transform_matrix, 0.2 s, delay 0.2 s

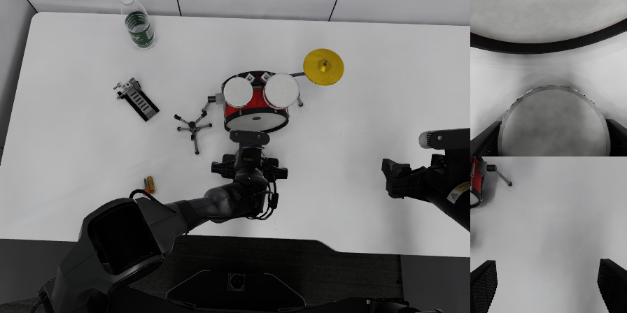R 268 -265 274, 57 11 -82, 16 -99 -2, 76. L 323 -4 19, 50 -1 -87, -2 -100 0, 71. Camera 100 16 864, 27 2 -96, 6 -100 0
right matrix: 0.809 0.161 0.565 0.268 0.120 -0.987 0.109 -0.265 0.575 -0.020 -0.818 0.274; gripper: 0.076
left matrix: 0.865 -0.021 0.501 0.323 -0.019 -1.000 -0.008 -0.004 0.501 -0.002 -0.866 0.019; gripper: 0.071

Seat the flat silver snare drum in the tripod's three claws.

right matrix: 0.808 0.161 0.567 0.268 0.121 -0.987 0.109 -0.265 0.577 -0.020 -0.817 0.274; gripper: 0.075
left matrix: 0.866 -0.021 0.500 0.323 -0.019 -1.000 -0.008 -0.002 0.500 -0.003 -0.866 0.032; gripper: 0.031
